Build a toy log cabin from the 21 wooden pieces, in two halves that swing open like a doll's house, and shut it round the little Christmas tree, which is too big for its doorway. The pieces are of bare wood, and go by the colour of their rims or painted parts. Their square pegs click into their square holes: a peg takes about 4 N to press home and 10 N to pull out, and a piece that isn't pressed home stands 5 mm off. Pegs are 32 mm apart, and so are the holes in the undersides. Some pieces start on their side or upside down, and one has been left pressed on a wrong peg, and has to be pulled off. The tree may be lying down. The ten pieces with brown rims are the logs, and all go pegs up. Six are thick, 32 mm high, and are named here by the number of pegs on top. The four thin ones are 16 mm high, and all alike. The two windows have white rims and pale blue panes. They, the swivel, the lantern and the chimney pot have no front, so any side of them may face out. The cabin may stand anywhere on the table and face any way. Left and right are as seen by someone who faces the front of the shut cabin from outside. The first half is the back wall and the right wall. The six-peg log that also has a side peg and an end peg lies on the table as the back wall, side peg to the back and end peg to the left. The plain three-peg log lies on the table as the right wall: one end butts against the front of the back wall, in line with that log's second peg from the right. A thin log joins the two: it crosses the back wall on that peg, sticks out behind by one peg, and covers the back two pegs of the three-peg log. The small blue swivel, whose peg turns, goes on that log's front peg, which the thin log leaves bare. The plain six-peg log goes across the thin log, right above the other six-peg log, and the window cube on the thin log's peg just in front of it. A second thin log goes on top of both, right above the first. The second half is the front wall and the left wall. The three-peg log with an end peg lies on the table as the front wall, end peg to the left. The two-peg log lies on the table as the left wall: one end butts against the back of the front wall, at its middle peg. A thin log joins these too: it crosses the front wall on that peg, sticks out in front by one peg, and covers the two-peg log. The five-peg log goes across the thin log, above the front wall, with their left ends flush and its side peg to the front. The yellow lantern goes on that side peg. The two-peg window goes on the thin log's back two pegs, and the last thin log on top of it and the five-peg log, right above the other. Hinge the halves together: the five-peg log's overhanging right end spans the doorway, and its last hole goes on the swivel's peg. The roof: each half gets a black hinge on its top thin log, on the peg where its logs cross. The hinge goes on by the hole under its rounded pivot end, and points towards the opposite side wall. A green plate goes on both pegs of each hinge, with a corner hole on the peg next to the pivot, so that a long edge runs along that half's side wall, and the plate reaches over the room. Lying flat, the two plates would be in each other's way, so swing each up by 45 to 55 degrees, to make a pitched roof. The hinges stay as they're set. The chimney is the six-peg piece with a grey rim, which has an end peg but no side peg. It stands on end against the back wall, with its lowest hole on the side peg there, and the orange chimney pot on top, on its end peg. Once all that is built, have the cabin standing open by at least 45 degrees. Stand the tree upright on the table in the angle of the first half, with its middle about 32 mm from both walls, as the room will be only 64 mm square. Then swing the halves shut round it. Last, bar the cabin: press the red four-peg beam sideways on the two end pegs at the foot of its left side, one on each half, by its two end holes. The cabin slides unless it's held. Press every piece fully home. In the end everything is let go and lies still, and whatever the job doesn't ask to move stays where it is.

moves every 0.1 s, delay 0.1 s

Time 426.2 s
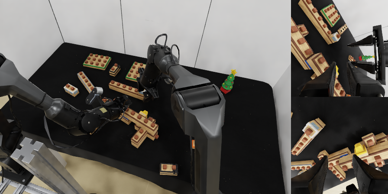C551 R499656380475597507532515407046 L483649366548550572566425508026

R501505520496523511500 L500488522512508516512
R502505519496523511500 L499492523512508516516
R503504520496524511500 L499495523512508516511
R503504520496524511500 L500499523512508517514
R504504521495524512500 L501502523512509517509
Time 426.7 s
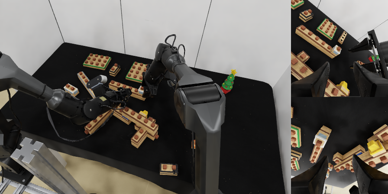C551 R501658388465593512497512401046 L480648378542549576584447488053

R505504521495523512500 L500510523512509518500
R506503521495523512500 L499515523512509519500
R506504521495523512500 L498520523511509519500
R506505521495524512500 L496522523510509519500
R499515519496518509500 L494524522510509519500
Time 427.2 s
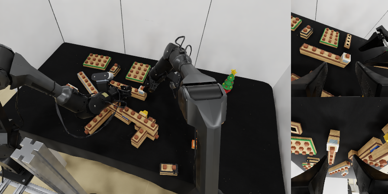C551 R503660395457589518469505405046 L478654387539548579592470473055

R492523516497513507500 L492526522510509520500
R492519510498508504500 L493526521508508519500
R494511505499505503500 L494523519507507516500
R495503502499503502500 L497518517506506512500
R495500501 L499512514505505508500
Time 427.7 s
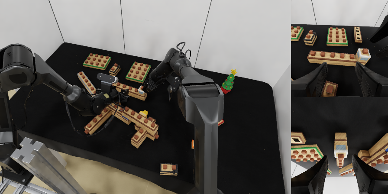C551 R503665399456587521459502409046 L474665395534550579592497462055

R496501500 L503508513503504504500
R496501500 L506504512502502502500
R497501499 L508502511
R498501500 L508502510
L508503509
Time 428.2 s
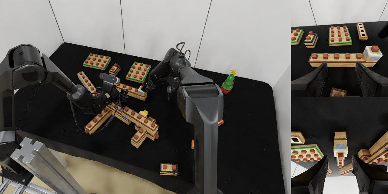C551 R502666399455587521458500409046 L474669399534550580591502460055

L507504508
L507504508501501500500
L506502506
L506500504
L505498502
